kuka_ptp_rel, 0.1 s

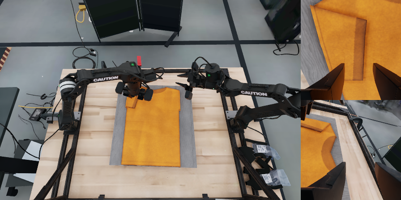R joints -36 72 31 17 -12 -26, 196 -132 186, 37 85 -38, 91 -25 33, 34. L joints 20 117 101 -76 0 -56, 123 99 125, -1 4 -100, -25 -97 -4, 33. Camera -258 13 926, 42 0 -91, -1 -100 -1

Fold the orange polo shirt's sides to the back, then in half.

R: GRIP(33.7)
L: PTP_REL {A1 -0.09, A2 0.61, A3 0.45, A4 -0.16, A5 -0.16, A6 0.26}
L: GRIP(33.8)
